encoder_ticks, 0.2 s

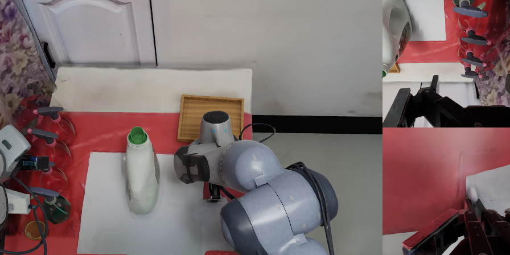R joints 35 24 -11 -126 13 133 -82, 434 -106 17, -28 -4 -96, -96 -9 28, 9. L joints 4 -62 7 -159 1 126 8, 352 362 395, 48 -2 -88, -1 100 -3, 87. Camera -141 -60 1420, 51 2 -86, 5 -100 0
2442,2319,1919,613,2195,3567,1117,9,2094,1344,2129,243,2061,3482,2135,87

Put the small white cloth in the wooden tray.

2442,2316,1918,611,2193,3566,1117,0,2094,1344,2129,243,2061,3482,2135,88
